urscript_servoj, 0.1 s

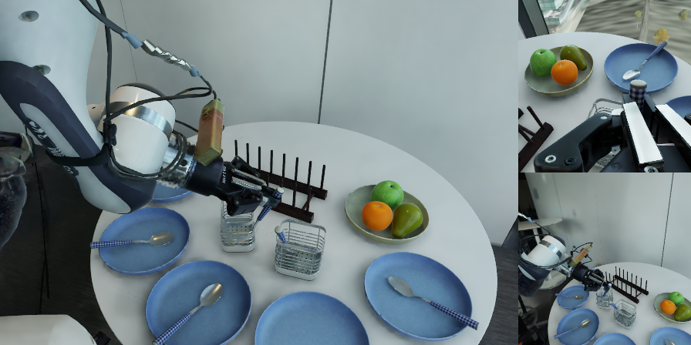R joints 40 10 -25 -142 -85 125 -27, 517 -48 243, 43 -77 -47, -89 -44 -10, 14. Camera 10 -251 710, 73 33 -60, 41 -91 0
servoj([0.6939, 0.1825, -0.4332, -2.4725, -1.4810, 2.1901, -0.4715])
rq_move(213)

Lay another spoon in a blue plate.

servoj([0.6706, 0.0978, -0.4572, -2.5674, -1.4347, 2.2049, -0.3531])
rq_move(255)
